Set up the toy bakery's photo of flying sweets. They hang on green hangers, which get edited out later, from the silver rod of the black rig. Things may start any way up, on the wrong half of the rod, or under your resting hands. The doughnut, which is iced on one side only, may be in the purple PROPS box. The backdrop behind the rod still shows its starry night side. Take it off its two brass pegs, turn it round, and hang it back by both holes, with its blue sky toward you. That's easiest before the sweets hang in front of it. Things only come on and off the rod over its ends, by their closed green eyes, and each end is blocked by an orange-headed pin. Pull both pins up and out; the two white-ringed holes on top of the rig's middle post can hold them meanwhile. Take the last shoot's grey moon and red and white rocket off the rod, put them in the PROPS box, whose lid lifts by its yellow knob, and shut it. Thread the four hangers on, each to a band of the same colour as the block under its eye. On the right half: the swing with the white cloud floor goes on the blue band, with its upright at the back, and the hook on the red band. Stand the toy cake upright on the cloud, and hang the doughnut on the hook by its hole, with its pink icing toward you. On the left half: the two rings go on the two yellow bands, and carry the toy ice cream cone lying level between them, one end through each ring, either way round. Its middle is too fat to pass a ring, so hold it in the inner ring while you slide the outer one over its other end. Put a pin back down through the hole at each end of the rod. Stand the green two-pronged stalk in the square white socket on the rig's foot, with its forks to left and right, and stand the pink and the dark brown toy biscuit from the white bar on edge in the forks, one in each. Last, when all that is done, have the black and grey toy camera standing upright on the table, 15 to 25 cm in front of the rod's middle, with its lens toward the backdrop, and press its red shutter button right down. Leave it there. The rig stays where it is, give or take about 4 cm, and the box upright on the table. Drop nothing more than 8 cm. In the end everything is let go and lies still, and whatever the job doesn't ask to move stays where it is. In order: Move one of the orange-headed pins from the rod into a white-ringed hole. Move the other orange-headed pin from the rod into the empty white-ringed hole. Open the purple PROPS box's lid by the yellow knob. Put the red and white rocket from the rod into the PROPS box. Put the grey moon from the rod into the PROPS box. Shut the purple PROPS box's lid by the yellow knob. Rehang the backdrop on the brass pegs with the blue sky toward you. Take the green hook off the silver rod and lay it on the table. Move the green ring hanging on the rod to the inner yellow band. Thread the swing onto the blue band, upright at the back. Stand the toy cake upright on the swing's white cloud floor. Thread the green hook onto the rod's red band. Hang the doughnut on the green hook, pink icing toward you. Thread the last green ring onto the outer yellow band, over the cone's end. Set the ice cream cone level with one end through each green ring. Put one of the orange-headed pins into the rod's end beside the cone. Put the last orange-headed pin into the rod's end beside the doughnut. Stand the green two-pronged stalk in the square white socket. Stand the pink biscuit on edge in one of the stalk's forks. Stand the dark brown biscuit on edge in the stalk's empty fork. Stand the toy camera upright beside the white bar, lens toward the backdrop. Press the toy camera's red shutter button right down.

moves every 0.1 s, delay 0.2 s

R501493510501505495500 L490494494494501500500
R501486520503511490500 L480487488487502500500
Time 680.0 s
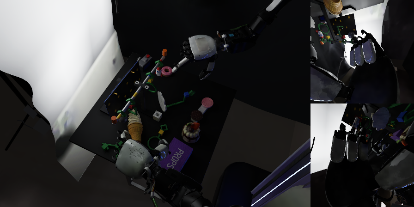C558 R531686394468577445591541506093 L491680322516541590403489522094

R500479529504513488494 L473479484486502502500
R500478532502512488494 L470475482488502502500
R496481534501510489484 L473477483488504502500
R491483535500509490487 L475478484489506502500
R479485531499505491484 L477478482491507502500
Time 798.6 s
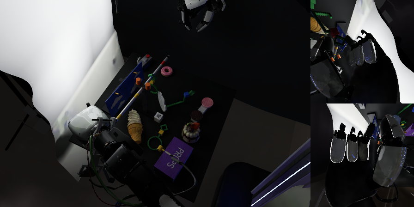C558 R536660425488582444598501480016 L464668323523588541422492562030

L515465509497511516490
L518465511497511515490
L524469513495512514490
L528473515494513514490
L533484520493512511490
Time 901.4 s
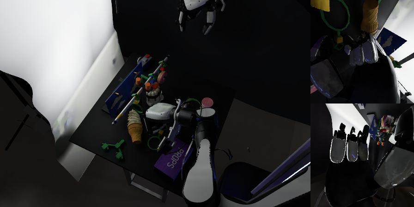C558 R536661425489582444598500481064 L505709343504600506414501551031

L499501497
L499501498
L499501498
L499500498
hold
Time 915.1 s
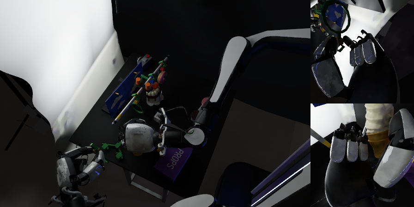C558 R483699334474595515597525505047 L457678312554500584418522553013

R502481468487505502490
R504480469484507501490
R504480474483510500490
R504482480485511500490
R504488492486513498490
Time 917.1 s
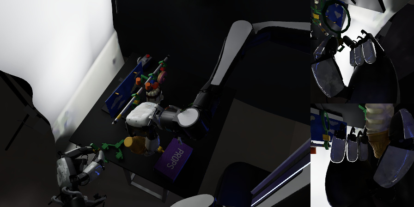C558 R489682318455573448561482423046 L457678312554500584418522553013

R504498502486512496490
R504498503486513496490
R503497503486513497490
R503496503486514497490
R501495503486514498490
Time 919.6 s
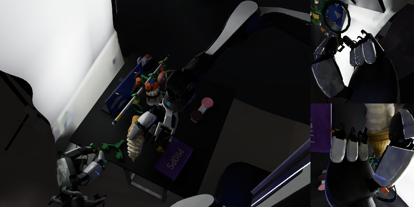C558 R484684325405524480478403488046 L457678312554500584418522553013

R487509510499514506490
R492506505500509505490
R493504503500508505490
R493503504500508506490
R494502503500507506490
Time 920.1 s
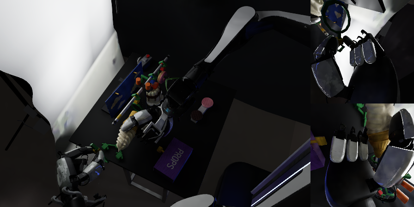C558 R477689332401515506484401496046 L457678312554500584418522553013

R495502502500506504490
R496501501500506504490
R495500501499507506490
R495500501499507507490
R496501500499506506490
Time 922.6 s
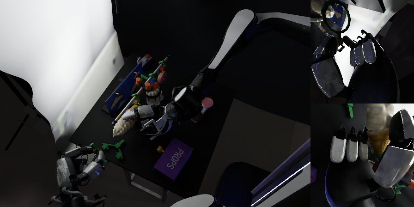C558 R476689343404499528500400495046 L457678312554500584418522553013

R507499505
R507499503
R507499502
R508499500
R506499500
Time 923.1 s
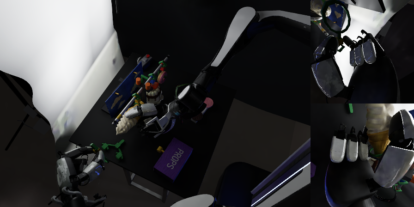C558 R479689344404499528500400495046 L457678312554500584418522553013

R503499501
R500500502
R500500503
R500500503
R500500503
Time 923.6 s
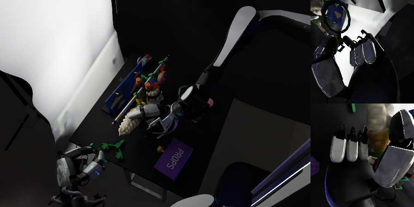C558 R481688343404499527500400495046 L457678312554500584418522553013

hold
hold
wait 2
R500502498 L506499508499500499490
R501504495499499500490 L512498517
R501504496 L515496521
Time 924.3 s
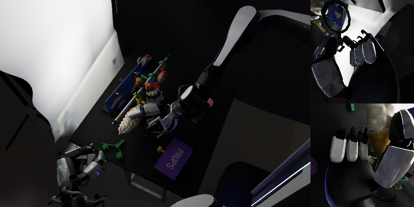C558 R481689344404499528500400495046 L457679313554500584418522553013

R500502497 L514495517500500499490
R500500497 L511497513
R500500497 L506496507
R500500498 L504497506
R500500498 L504498506
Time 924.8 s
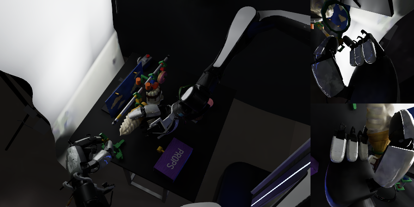C558 R481690343404499528499400495046 L463678321555501584418523553013

L505499507499500499490
L505499507
L504499506
L504498506
L504499505
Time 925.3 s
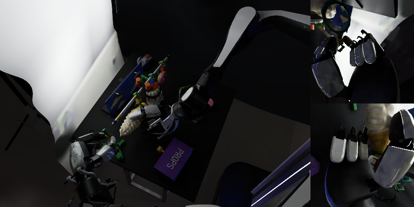C558 R482690343404499527499400495046 L464678324554501584418524553013

L503498503
hold
hold
hold
hold
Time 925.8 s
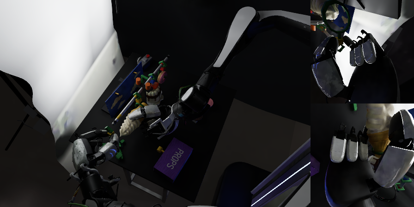C558 R482690343404499527499400495046 L466678326555501584419524553013

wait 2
L501501501
L502501502501499500490
L504501506
L506500508
L507500510
L507499511
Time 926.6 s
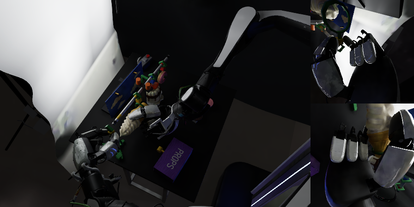C558 R482690343404499527499400495046 L467678327554501584418524552013

L507500511
L508500511
L507500510
L506500509
L505500507
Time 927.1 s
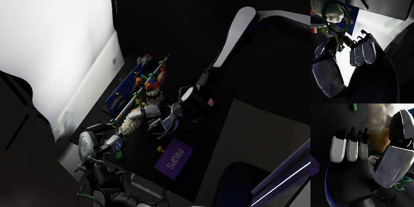C558 R481690343404499527499400495046 L470678332554501584418524552013

L505500507
L505500507
L505501507
L505500506
L504500504
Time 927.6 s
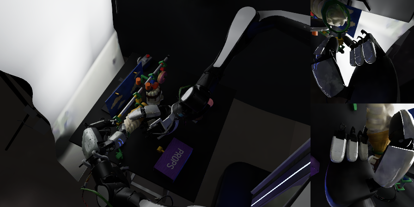C558 R481690343404499527499400495046 L472678335553502585418524551013

L503499503
L502499503
L502500503
L502500503
L502499502
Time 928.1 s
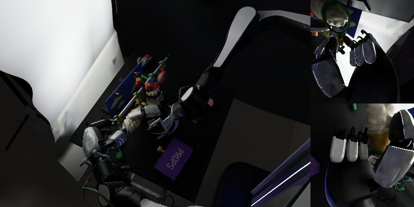C558 R481690343404499528499400495046 L472678336553502585417524551013

L502500502
L502500502
L502500502
L502500502
L502500501
L502500501
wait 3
R500498500
R501495503
R501496503
R500497503 L500500501
R499498502 L499500501
R499498501 L499500501
R499498501 L500499502
hold
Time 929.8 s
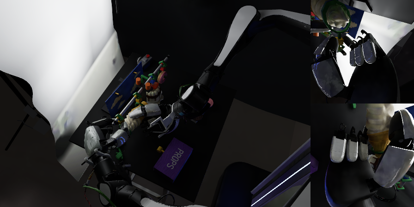C558 R482690344404500528499400495046 L473678337554501584418524552013

hold
hold
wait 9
R499501498 L499503498
R498501496 L499504497
R499501496 L499504497500500500514
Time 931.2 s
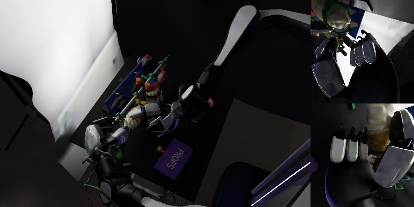C558 R482689344404500528499400495046 L473678337554501584418524552013

R500500497 L500503499500500500507
L500503500
L499503500
L499503499
L499503499
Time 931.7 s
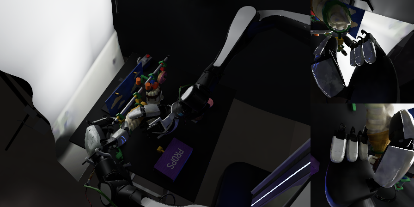C558 R481689343404500528499400495046 L473678337554500584418523552014

L492495491500500500519
L487489485500500500519
L485488484499499502516
R498501501 L485487485499499502510
R497502501 L487488487500499501507
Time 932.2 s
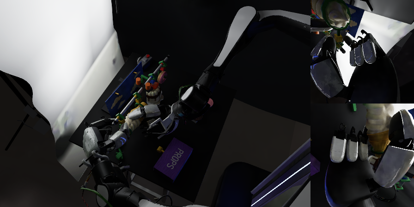C558 R481689343404500527499400496046 L472677335554499584419525553024

R496502502 L489491489500499502506
R497502502501500499490 L491492491500499501505
R498501501 L492493493501500501505
R498501501 L493494494
R496502502 L495496496
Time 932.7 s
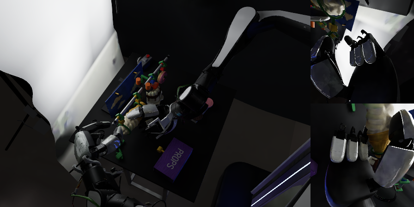C558 R480690343404499527499400495046 L467673330554500584418524552028

R494503504501499499490 L499498499
R494503505
R497502504
R500502501
hold
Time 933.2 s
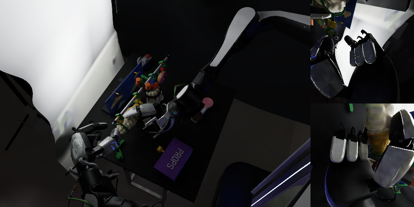C558 R478690344403500526499400493046 L466672328554500584418523552029

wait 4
R502503503
R503505506
R502503506501500500520 L497493500500506505500
R501502505501501500520 L494485501501512510500
R513501507501501500517 L494480505501515513500
R525500510501500500510 L498482510501516512500
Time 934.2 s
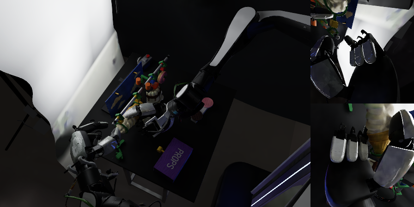C558 R478690345403499526499400494048 L466670328559503581420520557029

R530499507501496498507 L505485517501516512500
R529498506502493496505 L509487523501516512500
R523493500502488496505 L515488525500516512500
R518489496502485496500 L519489527500516513500
R517485499504484496500 L521490527499516514500
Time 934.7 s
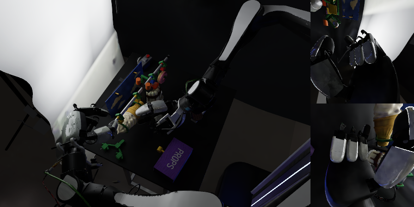C558 R489690346402502519496400492057 L467663333576517563435505576029

R516481501505483497500 L523491527498515514500
R517480508506484498500 L525491528498515514500
R517479512507485500500 L525490528498515514500
R517477519509486501500 L524490528498514514500
R517476522510487501500 L523491527499514514500
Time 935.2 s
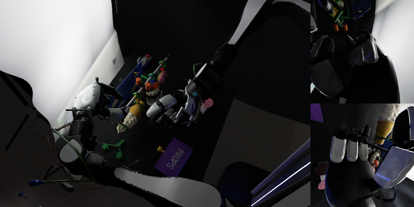C558 R498684343401509486494402481058 L477659344582540541457496590029

R517477525511487502500 L523492526499514515500
R518478526511487502500 L523492526499514515500
R518480528511487502500 L522493526499514515500
R518481528510487503500 L521494526499515515500
R517483527509487504500 L520499525499515514500
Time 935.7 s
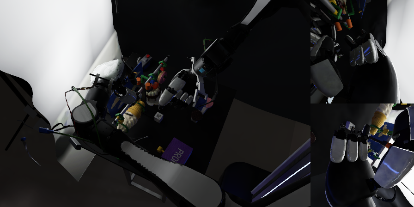C558 R507674351409512460505408462058 L486656355576562522480491597029

R517484526509487504500 L521503524498515514500
R516485526509487504500 L515504516498509509500
R515486526509487505500 L509500508500504503500
R514487528508487505500 L503499502
R514488529508487506500
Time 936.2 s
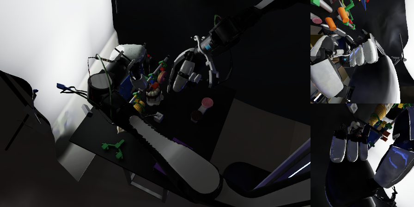C558 R516667362423517439522417449058 L494656365564576506501491600029

R512490532509488506500
R512492535509489507500
R511493535509489507500
R511494536510489507500
R510496536510489506500
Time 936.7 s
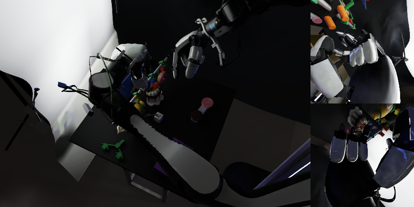C558 R524663374441523422544429445058 L494656365564577506501491600029

R509497535510489506500
R508498534510489507500
R507498533510489507500
R507498532510489507500
R506498532510490507500
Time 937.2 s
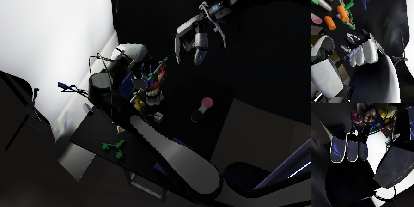C558 R529663387458533416563444446058 L494656365564577506501491600029

R505498531511490507500
R505498530511490507500
R504497528511490507500
R504497528512491507500
R505497527512491506500
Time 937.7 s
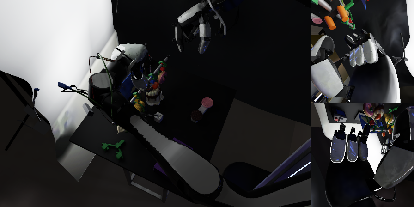C558 R532663402475549417582465455058 L494656365564577506501491600029

R506497526513491506500
R506498525513491506500
R506498523512491505500
R504499515506496503500
R503499512506497503500
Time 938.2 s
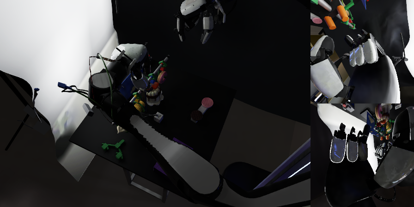C558 R535662414485567427593484467058 L494656365564577506501491600029

R503500514509494503500
R503499514508494503500
R502499509504498502500
R502499507503499501500
R502499508505497502500
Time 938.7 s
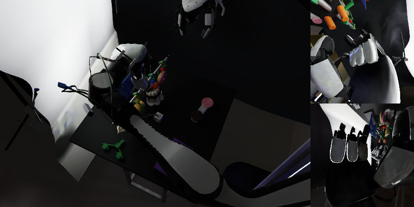C558 R535661421488576436597494475058 L494656365564577506501491600029

R501499509505497502500
R501499509505498502500
R501499509505497502500
R501499507504498502500
R501500504
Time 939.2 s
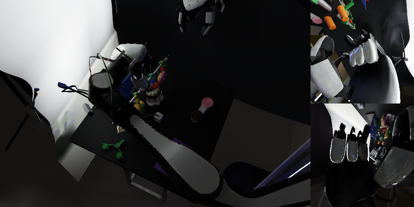C558 R535661424489581443598499480058 L494656365564577506501491600029

R501501503
R501501502
hold
hold
hold
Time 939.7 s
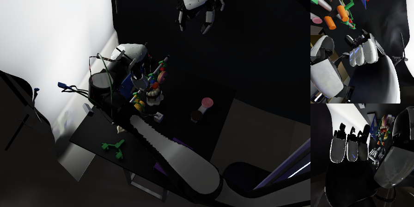C558 R536660425489582444598501481058 L494656365564577506501491600029

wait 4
L498508499500499500500
L496515497499498499500
L497514496
L499514497
L499512500
L500513499
L501511500
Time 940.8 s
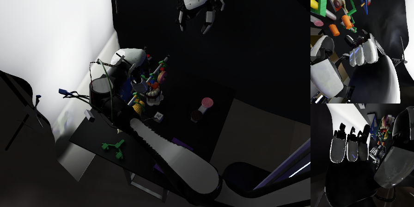C558 R536661425489582444598501481058 L493661364564576507500491600029

L502509501
L502508502
L503508502
L503508502
L503506502
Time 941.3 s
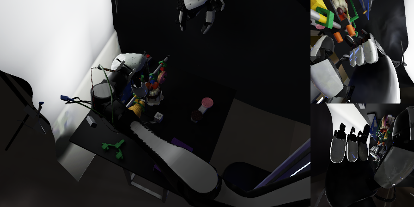C558 R536661425489582444598501481058 L493665364564576507499491600029

L502503501500500500469
L502501501500500500469
L502501501500501500482
L501501500500500500489
L501501501500500499489
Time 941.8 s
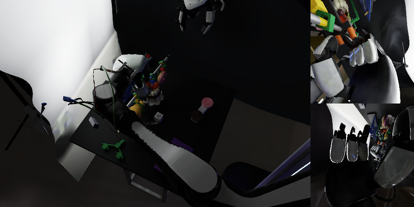C558 R536661425489582444598501481058 L494667365564577507499491600013

L501501500500500499489
hold
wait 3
L499489499
L498477498
L494470496501496501490
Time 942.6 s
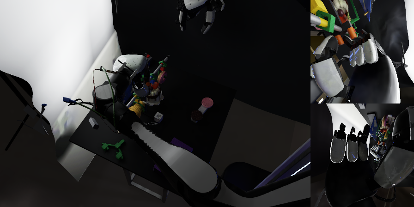C558 R536661425489582444598501481058 L494667365564576508499491600013

L491470494502492501490
L482478483501487502490
L474484474501485502490
L476490475501487501490
L476492473501485501490
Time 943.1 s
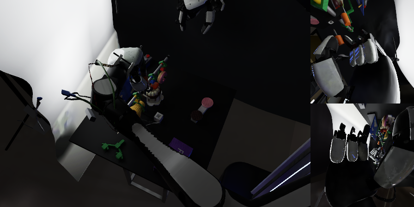C558 R536661425489582444598501481058 L491657362563576514488492599013

L475492471500483501490
L484493479501489501490
L482495476501487501490
L480495472501484501490
L484495478501489502490
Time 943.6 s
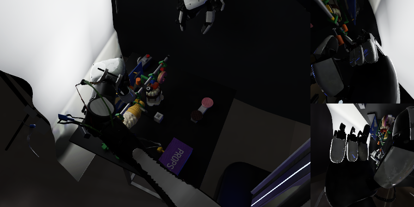C558 R536661425489582444598501481058 L481654351558576528466492594013

L482497475502487501490
L482499473501485500490
L486499477501488501490
L486503479500489501490
L490506483500490500490
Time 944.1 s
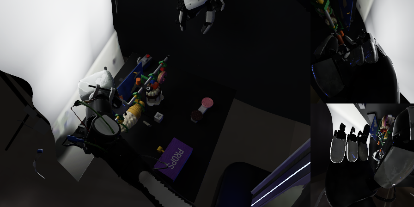C558 R536661425489582444598501481058 L473654340551576540446492584013

L491508485500491501490
L493508487499492500490
L495505490500494500490
L497505495
L499506498
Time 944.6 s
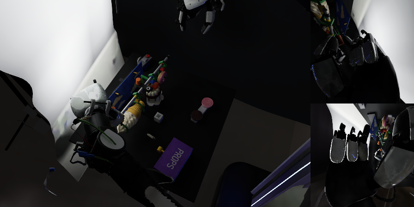C558 R536661425489582444598501481058 L469657334545576547435492575013

L500507498
L500507498500498500490
L500507498
L499506499
L499503499
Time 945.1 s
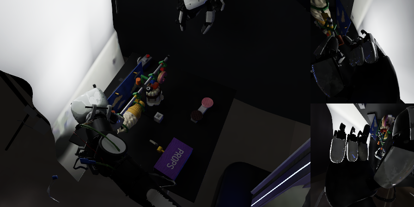C558 R536661425489582444598501481058 L469660333543577548433492574013

hold
hold
hold
L499502501
L498505502
L498506502
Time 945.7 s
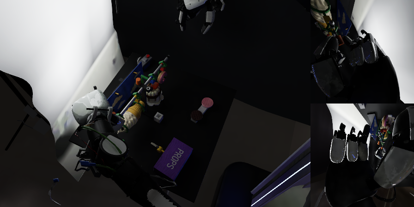C558 R536661425489582444598501481058 L469661333543577548433492574013

L499507502
L500507501
L500508501
L500506501
L500504501
